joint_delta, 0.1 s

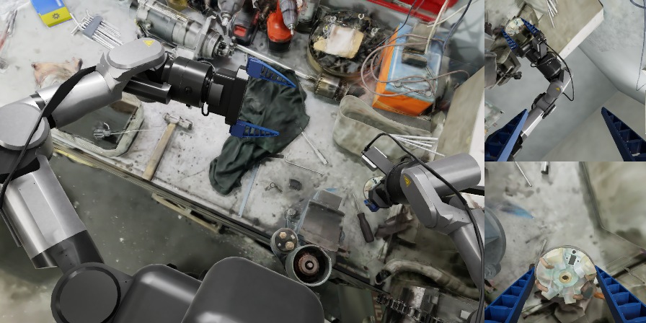R joints -88 -69 83 -88 83 -69 66, 450 -241 78, 9 8 -99, 90 -44 5, 79. L joints 92 143 90 -88 22 -55 -114, 443 59 336, 14 -99 -8, 72 4 69, 100. Camera 141 10 996, 25 11 -96, 40 -92 0

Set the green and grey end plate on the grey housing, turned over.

R495454417430467538568459 L500500500500500500500501
